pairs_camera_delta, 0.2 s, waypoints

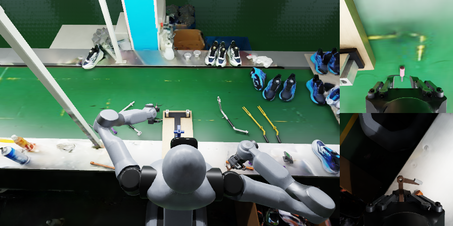R 409 361 1256, -1 56 83, -54 -70 46, 9. L -119 -40 1576, 7 -14 99, -100 -6 6, 35. Camera 1330, -1 -54 -84

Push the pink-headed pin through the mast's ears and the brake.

R: position x=+0 y=+0 z=+0 rotation rx=+0.1 ry=+0.0 rz=+0.0 grip=-9 | L: position x=-2 y=-1 z=+23 rotation rx=-0.2 ry=-0.3 rz=-0.1 grip=-1
